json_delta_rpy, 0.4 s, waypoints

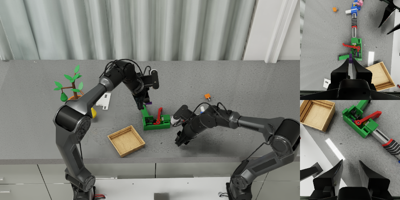R 165 -84 59, 28 37 -89, 76 -65 -3, 38. L 278 55 160, 26 -35 -90, -97 -6 -25, 7. Camera -653 64 1065, 71 -2 -70, -2 -100 0

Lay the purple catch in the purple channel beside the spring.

{"right": {"position": {"x": 13.1, "y": 4.9, "z": -2.6}, "rotation": {"roll": -0.8, "pitch": -2.4, "yaw": 0.8}, "grip": 0.39}, "left": {"position": {"x": -3.4, "y": -5.6, "z": -57.4}, "rotation": {"roll": 0.4, "pitch": 13.2, "yaw": 2.0}, "grip": 0.00}}
